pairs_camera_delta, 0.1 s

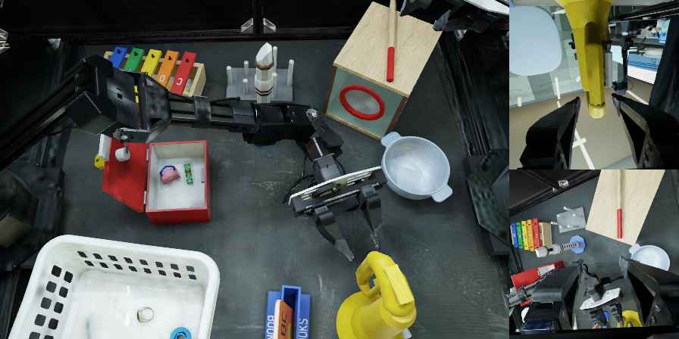R 224 -203 593, -25 1 97, 92 30 23, 45. L 159 114 653, 35 88 -33, 94 -32 14, 39. Camera 770, -1 -45 -89

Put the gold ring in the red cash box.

R: position x=+0 y=+0 z=+0 rotation rx=+0.0 ry=-0.1 rz=+0.0 grip=+1 | L: position x=-13 y=-21 z=-1 rotation rx=+3.7 ry=-0.1 rz=+0.5 grip=+1
